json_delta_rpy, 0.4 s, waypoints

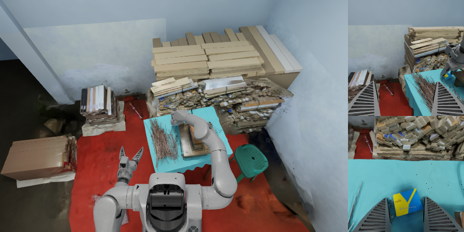R 687 -47 29, 43 -2 -90, 22 -97 13, 73. L 348 248 254, 94 -2 -33, -3 -100 -1, 119. Camera -130 -29 1353, 55 1 -83, 1 -100 0

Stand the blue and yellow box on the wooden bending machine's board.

{"right": {"position": {"x": -0.8, "y": -0.9, "z": -1.9}, "rotation": {"roll": -0.3, "pitch": 0.0, "yaw": 0.2}, "grip": 0.61}}
